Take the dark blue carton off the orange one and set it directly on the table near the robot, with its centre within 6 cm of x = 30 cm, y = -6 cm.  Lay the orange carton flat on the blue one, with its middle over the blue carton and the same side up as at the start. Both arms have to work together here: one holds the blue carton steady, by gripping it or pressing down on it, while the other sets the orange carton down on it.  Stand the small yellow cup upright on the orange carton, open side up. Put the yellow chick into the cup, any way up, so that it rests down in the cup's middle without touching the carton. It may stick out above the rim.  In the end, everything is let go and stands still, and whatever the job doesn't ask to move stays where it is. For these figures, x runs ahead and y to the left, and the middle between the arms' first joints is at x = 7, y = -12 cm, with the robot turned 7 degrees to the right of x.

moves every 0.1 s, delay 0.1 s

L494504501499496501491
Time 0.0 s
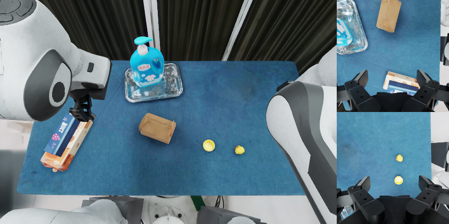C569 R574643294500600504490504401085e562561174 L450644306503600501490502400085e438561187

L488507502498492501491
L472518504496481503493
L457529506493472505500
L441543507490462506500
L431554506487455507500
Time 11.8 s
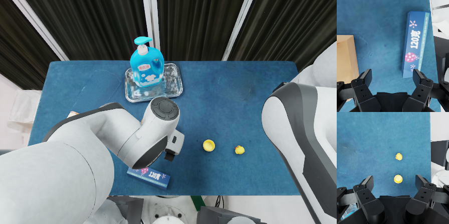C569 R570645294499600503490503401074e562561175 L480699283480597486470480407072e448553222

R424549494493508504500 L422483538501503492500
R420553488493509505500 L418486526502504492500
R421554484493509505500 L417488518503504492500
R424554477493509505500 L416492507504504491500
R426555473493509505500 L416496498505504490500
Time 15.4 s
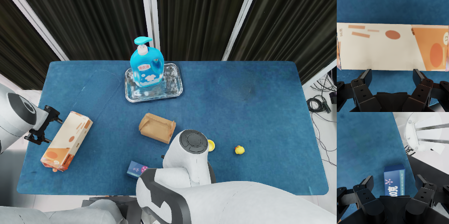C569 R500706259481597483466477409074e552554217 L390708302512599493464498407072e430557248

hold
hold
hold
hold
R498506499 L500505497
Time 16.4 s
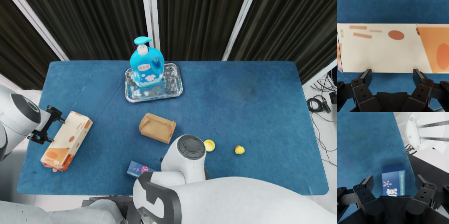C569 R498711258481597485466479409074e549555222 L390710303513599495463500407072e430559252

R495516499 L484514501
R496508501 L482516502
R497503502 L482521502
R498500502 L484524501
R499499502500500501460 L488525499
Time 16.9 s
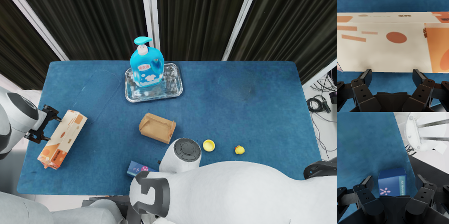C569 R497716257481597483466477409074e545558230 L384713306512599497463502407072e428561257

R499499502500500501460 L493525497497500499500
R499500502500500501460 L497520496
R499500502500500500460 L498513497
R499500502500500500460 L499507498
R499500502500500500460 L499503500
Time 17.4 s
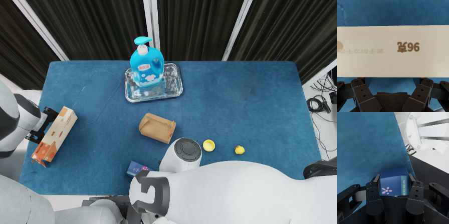C569 R497716257481597484466478409041e545558230 L383719305513599495463500407072e426564263

R499500501500500500460 L496501501
R499500501500500500460 L494499502
R500499501500500500460 L490491503
R502499501 L486484504
R505498502500499500490 L486465503
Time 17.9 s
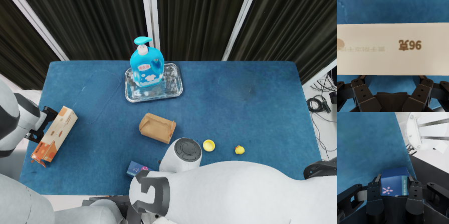C569 R497716257481597484466478409040e545558230 L381718306512599495463500407072e426564262

R509497503500498500490 L488447501
R512498504 L495432497498504499500
R516499505500497500490 L503423494498508499500
R517499505 L512431486498518499513
R518500505 L517443480497526500513
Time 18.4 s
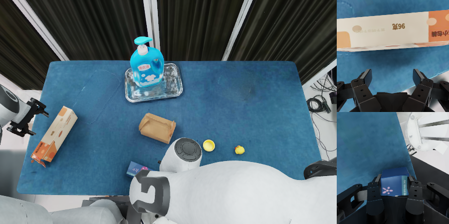C569 R497716257480597484468478408040e545558230 L375699308510599493453499412075e428558249

R517500504 L520462472496536501510
R517500504 L522476467496545502500
R517500504 L522486464496550503500
R516500504 L522490463496551503500
R516500504 L521492464498552503500
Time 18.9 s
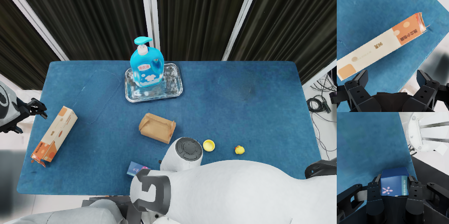C569 R497716258480597484469478407040e545558230 L379689302501599487417493444085e430554234

R516500503 L521492466499553504500
R516500503 L520494469501553504500
R516500503 L520496471503552504500
R516500503 L517500474503545503500
R516500503 L514503475504539502500
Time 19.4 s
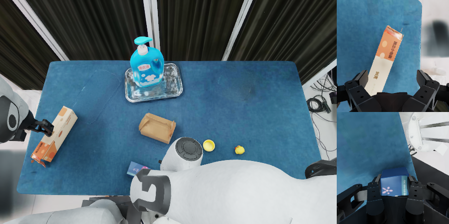C569 R497716258480597484469478407040e545558230 L384689293487598488401488507085e432553220

R516500503 L509505480503527502500e493507456
R516500503 L506506484503518501500e489507466
R516500503 L506504490503510500500
R516500503 L507502496503506500500
R516500503 L506500498502503500500
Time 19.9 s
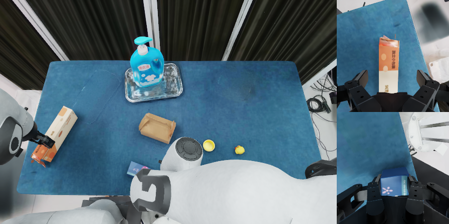C569 R497716258480597484469478407040e545558230 L385691288483598494407486535085e431554210

R516500503 L506500498
R516500503 L505500497
R516500503 L504500497
R516500503 L504500496
R516500503 L504500496
R516500503 L504500496
R516500503 L504500496
R516500503 L504500496
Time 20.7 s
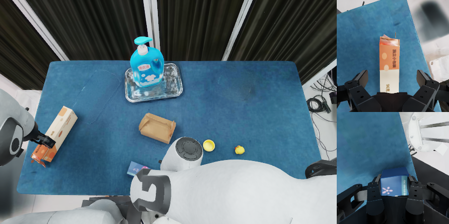C569 R497716258480597484469478407040e545558230 L385691289483598494408486536085e430555209

R516500503 L504499497
R515500502 L504499498
R511500499 L503499500
R506500497
R500500500500500500490 L500500500
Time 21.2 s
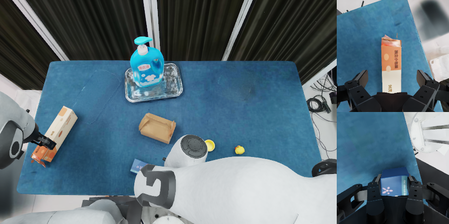C569 R500716260480597484468479408040e546558230 L386691288483598495408486537085e430555207

hold
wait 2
L499506500
L498512499
L496525498
L493538496500498502500e489495553
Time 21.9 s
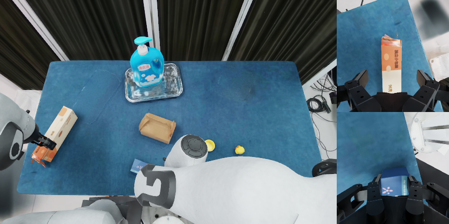C569 R500716260480597484468479408040e546558230 L386692288483599497409486538085e429555210

L491542495499497502500e489496564
L491542496497497502500
L491532498497498503500
L490524500497499503500
L489515501497499503460
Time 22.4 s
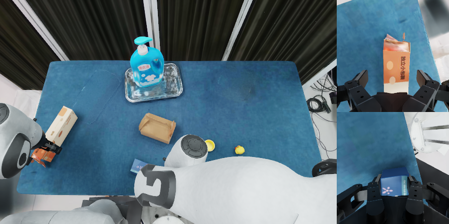C569 R500716260480597484468479408040e546558230 L386703286484599498408485536085e427554221

L489509502497499503460
L489505503498498503460
L490503504498498503460
L491503504499498502460
L491503503499499502460
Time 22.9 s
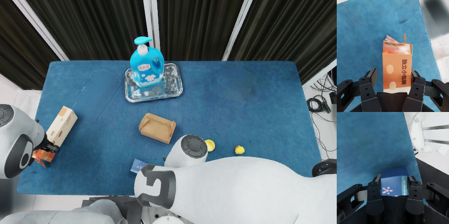C569 R500716260480597484468479408040e546558230 L386705286483598497408485537047e427554226

L492503503498499502460
L493504502498499502461
L493504502498499502463
L493504502498499502463
L493504502498499502463
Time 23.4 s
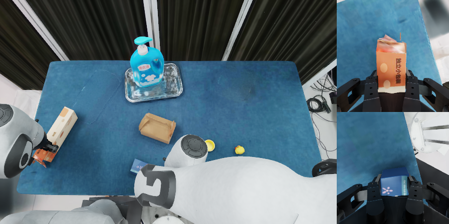C569 R500716260480597484468479408040e546558230 L385705286483598498408485536037e427554225

L493504502498499502490
L493504502498499502490
L493504501498499502490
L493504501498499502490
L493500501498499502490
L493496501498499502490
L496487500498496502490
L500478499498493502490
L513470497498484503490e498504440
L526464497500476503490e500506427
L542464497501466504490
L553467496502459504490
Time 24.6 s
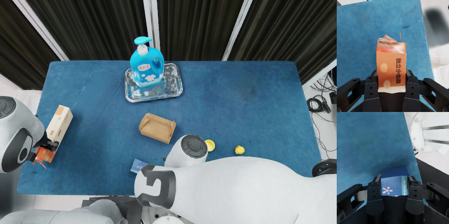C569 R500716260480597484468479408040e546558230 L389698286480598491403482517037e427554217

L562472495501454505490
L565476496500452506490
L565479497498451507490
L563481498496450507490
L560482500494450508490
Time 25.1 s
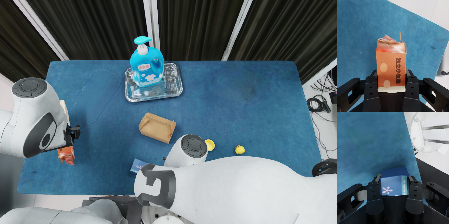C569 R500716260480597484468479408040e546558230 L413692287482596480412475459037e430555210

L557482503492450508490
L555484506490450508490
L555487508488450508490
L553490508486450507490
L553492508484450506490
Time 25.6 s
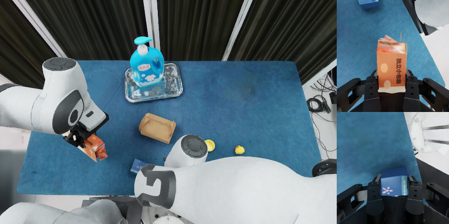C569 R500716260480597484468479408040e546558230 L435687289493593464456465417036e433553218

L551494507483451504490
L550495506482451502490
L548496503482452500490
L547497501481452498490
L544498496482452496490
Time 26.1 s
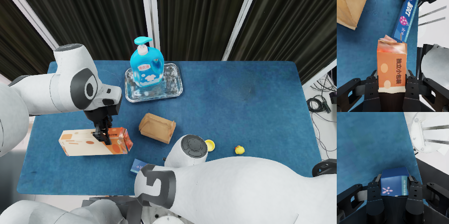C569 R500716260480597484468479408040e546558230 L453687291518586452513450415036e438553231

L542498492482452493490
L536498487483452491490
L532498481484452489490
L526499475486452487490
L523501472489452485490
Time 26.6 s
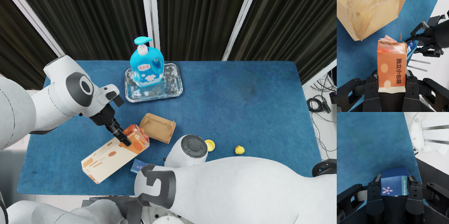C569 R500716260480597484468479408040e546558230 L467690289553573457551432447036e438554235

L523504472491457485490
L525506474493463485490
L527507481496474487490
L528509488498483488490
L523508495500491490490
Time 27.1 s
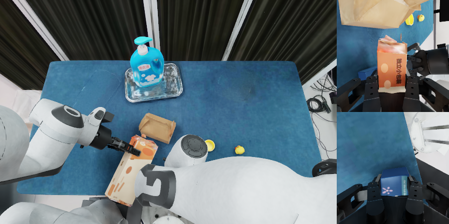C569 R500716260480597484468479408040e546558230 L474694280578559479556419480036e436554235

L518509499501496492490
L512506502501499494490
L509502503502500495490
L508498506502500496490
L508495507503500495490
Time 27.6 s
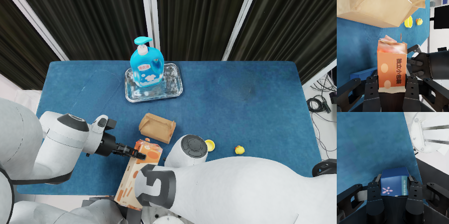C569 R500716260480597484468479408040e546558230 L477698278580557480554418484036e438554240

L508494507503499495490
L508494507503499495490
L508494506503500495490
L508494505503500496490
L508494505503500496490
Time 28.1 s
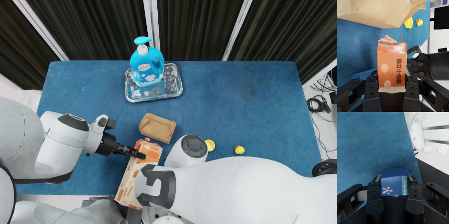C569 R500716260480597484468479408040e546558230 L477698278580556480554418484036e438555241

L508494505503500496490
L508494505503500496490
L508494506503500496490
L507494505502500496490
L506494503501500496490
L505495502500500497490
L505495502500500497490
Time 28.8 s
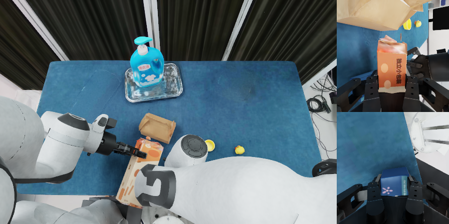C569 R500716260480597484468479408040e546558230 L478698279581556482553417482036e438555241

L504496502500500497490
L504496502500500497490
L504496502500500497490
L504496501500500497490
L504496501500500497490
L503497501
L503497501
L503497501
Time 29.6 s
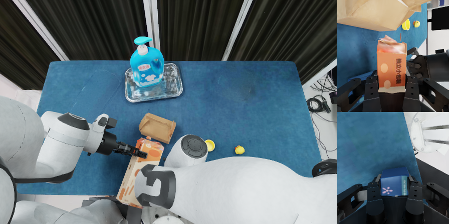C569 R500716260480597484468479408040e546558230 L478697279582555482552417482036e438555241

L502498501
L501499501
hold
hold
hold
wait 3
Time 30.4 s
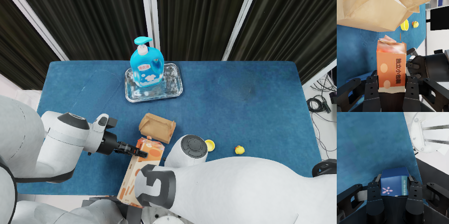C569 R500716260480597484468479408040e546558230 L479697279582554482551416482036e438555241

hold
hold
hold
hold
hold
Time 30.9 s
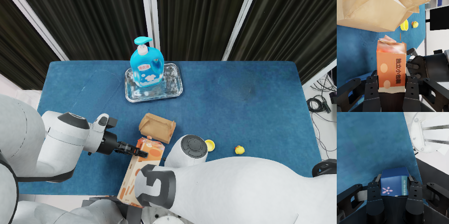C569 R500716260480597484468479408040e546558230 L479697280582554482551416482036e439555242

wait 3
L502502500500501499490
L505504500499501498490
L507509501498502496490
L508514502496503494490
L505517502495503492490
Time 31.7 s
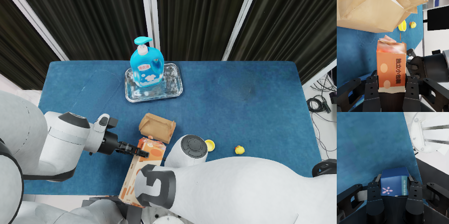C569 R500716260480597484468479408040e546558230 L480697280584551481548414482036e439556245

L501519502495503492490
L497517502495502493490
L495515503496501494490
L496510503497501496540
L498506502499500498540
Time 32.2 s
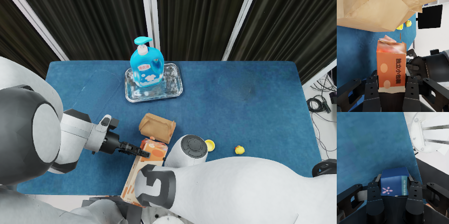C569 R500716260480597484468479408040e546558230 L481701280588541477539409485036e443561259

L499503501499500499540
L500502501500500500538
L499501501500500500530
L499501501500500500521
L499502500500500501513
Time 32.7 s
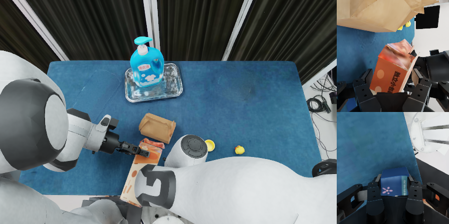C569 R500716260480597484468479408040e546558230 L481702280589539477537408486078e444563263

L499502500500501501505
L499502500
L499502500
L498502500
L498502499
L498503499
L498503499
L498503499
L497504499
L497505499
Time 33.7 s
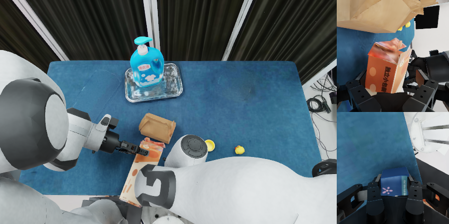C569 R500716260480597484468479408040e546558230 L481702281589539477537408486082e444563263

L491506501
L487507503
L478506506
L471504508
L465497509
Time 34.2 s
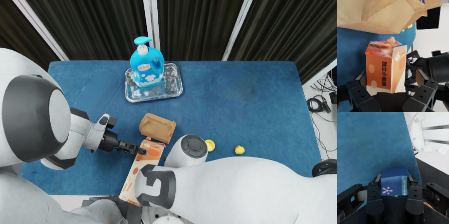C569 R500716260480597484468479408040e546558230 L477704282589540477537408486082e442564265

L462490510
L457479512501501503500
L453469514502501507500
R500500500500500500532 L447455518504500516500
R500500500500500500532 L444442521507499524500
